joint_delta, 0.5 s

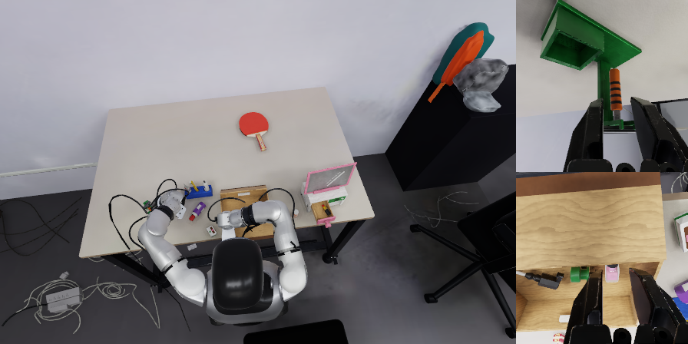R joints -103 -12 109 4 0 6 56, 271 55 56, 32 2 -95, -2 100 1, 23. L joints -91 57 -126 24 4 18 -59, 344 346 74, 20 62 -76, -95 31 1, 23. Camera -134 -40 1051, 54 -2 -84, -5 -100 -1

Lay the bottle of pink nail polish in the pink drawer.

R493504504504497501501499 L500500500500500500500501
